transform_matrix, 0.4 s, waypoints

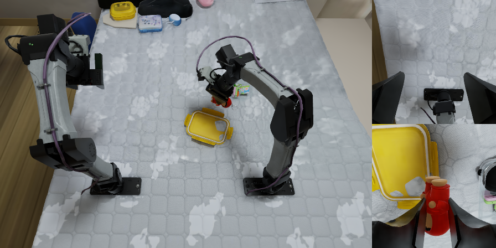R 351 -117 129, 12 35 -93, 93 -36 -1, 30. L 279 363 313, 46 2 -89, 2 -100 -1, 87. Camera -169 36 889, 46 -1 -89, 0 -100 1
right matrix: 0.341 0.932 0.122 0.351 0.866 -0.362 0.346 -0.117 0.367 -0.012 -0.930 0.129; gripper: 0.030
left matrix: 0.889 0.021 0.458 0.279 0.014 -1.000 0.019 0.363 0.458 -0.010 -0.889 0.313; gripper: 0.087

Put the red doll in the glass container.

right matrix: 0.756 0.623 0.201 0.397 0.600 -0.782 0.169 -0.175 0.262 -0.007 -0.965 0.134; gripper: 0.018
left matrix: 0.889 0.021 0.458 0.279 0.014 -1.000 0.018 0.362 0.458 -0.010 -0.889 0.313
